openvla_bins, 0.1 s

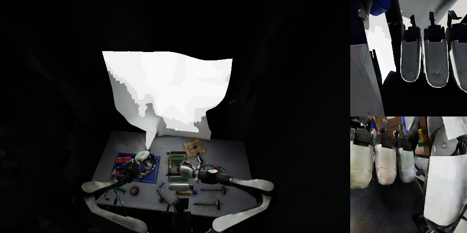R 83 348 1110, 0 33 94, 100 -1 1, 7, tips 44 88 66, 46 55 72, 26 76 6, 41 75 -7, 54 72 -21. L -150 333 1131, 94 17 29, -5 -77 64, 22, tips 46 -94 67, 45 -46 69, 25 -71 7, 30 -78 -18, 50 -69 -22. Camera 1209, 1 -64 -77

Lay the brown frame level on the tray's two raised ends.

128 131 128 125 127 128 0 128 128 128 128 128 128 128 128 128 128 128 128 128 128 128 128 128 128 128 128 128 0 128 128 128 128 128 128 128 128 128 128 128 128 128 128 128
